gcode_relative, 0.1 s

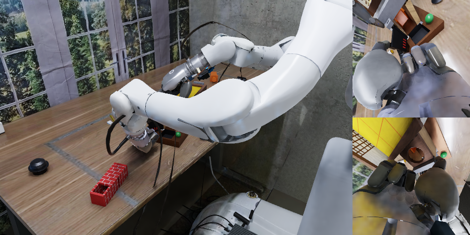R 471 151 101, 1 0 -100, -98 -22 -1, 74, tips -79 -119 230, -81 -209 230, -38 -144 129, -10 -143 128, 2 -156 117. L 526 216 60, 14 -99 -3, -3 3 -100, 24, tips -63 147 221, -61 179 222, -30 148 125, -9 148 127, 6 160 114. Camera -58 863 550, 51 -71 -48, -81 -58 0

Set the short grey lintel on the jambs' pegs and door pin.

T1 G91 G1 X0.0 Y0.1 Z-0.7 A0.0 B0.0 C0.0 S59.3
T2 G91 G1 X0.0 Y0.0 Z0.0 A0.0 B0.0 C0.0 S23.9
